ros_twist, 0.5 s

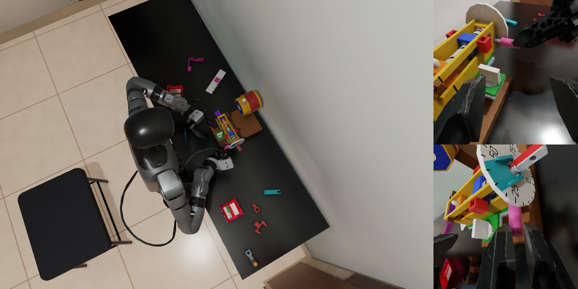R 249 -53 92, 77 46 -45, 1 -71 -70, 12. L 223 38 111, 37 -88 -30, -92 -39 0, 60. Camera 87 -322 1257, 12 25 -96, 90 -44 0

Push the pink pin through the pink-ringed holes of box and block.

right_twist: {linear: {x: 0.016, y: 0.000, z: 0.000}, angular: {x: -0.01, y: -0.01, z: 0.01}}
right_gripper: {position: 0.000}
left_twist: {linear: {x: 0.000, y: 0.000, z: 0.000}, angular: {x: 0.00, y: 0.00, z: 0.00}}
left_gripper: {position: 0.060}
